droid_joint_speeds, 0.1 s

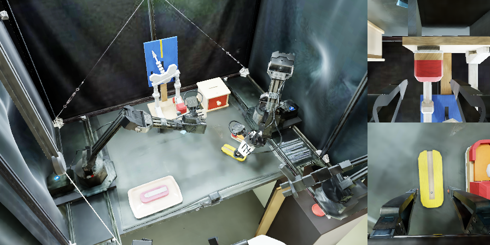R joints 49 6 39 -31 59 130, -142 -222 39, 41 22 -89, 48 -88 0, 59. L joints -8 41 -19 68 89 -114, 126 -46 143, 94 -2 -34, 2 100 0, 62. Camera -826 349 1153, 63 -26 -73, -38 -92 0

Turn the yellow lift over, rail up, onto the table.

[0.00, 0.02, -0.02, 0.00, 0.01, 0.00, 0.04, 0.00, 0.00, 0.00, 0.00, 0.00, 0.00, 0.00]
